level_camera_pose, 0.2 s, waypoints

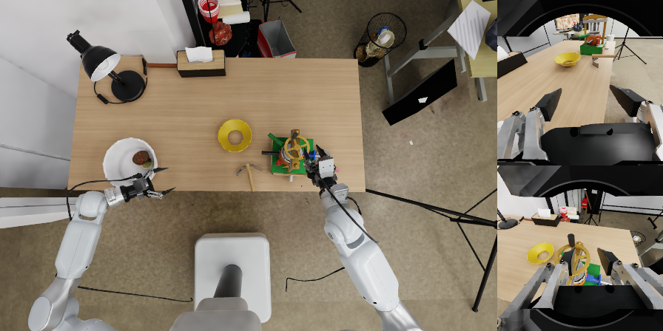R 220 833 167, -16 50 85, 98 -2 20, 44. L -322 1008 77, 85 37 37, 39 0 -92, 89. Camera 1127, 0 99 13, 100 0 0
R555708292484550585598498520044 L420752269585537537539500408089

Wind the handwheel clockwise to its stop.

R549709293488548587599499515045 L420752269585537536539500408090
